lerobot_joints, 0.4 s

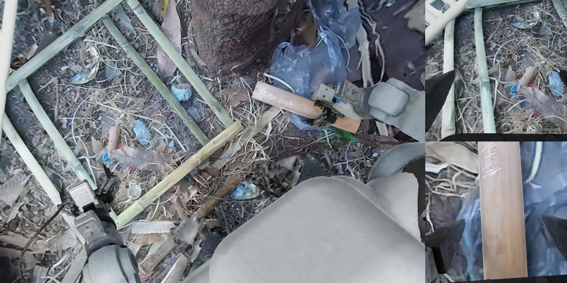R joints -95 41 18 84 21 -10 -21, 243 -370 30, 41 28 -87, 56 -83 0, 80. L joints 93 -71 -25 -115 -17 29 -5, 406 206 217, 78 -12 -62, -14 -99 2, 101. Camera 115 47 1452, 14 -10 -98, -59 -81 0
{"right_j1.pos": -94.6, "right_j2.pos": 41.0, "right_j3.pos": 18.3, "right_j4.pos": 84.1, "right_j5.pos": 20.6, "right_j6.pos": -9.5, "right_j7.pos": -20.8, "right_grip.pos": 79, "left_j1.pos": 93.2, "left_j2.pos": -71.1, "left_j3.pos": -25.0, "left_j4.pos": -114.6, "left_j5.pos": -17.2, "left_j6.pos": 28.8, "left_j7.pos": -5.2, "left_grip.pos": 100}

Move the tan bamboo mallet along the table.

{"right_j1.pos": -92.2, "right_j2.pos": 42.3, "right_j3.pos": 16.9, "right_j4.pos": 81.8, "right_j5.pos": 19.6, "right_j6.pos": -9.1, "right_j7.pos": -21.2, "right_grip.pos": 78, "left_j1.pos": 93.2, "left_j2.pos": -71.1, "left_j3.pos": -25.0, "left_j4.pos": -114.6, "left_j5.pos": -17.2, "left_j6.pos": 28.8, "left_j7.pos": -5.2, "left_grip.pos": 100}
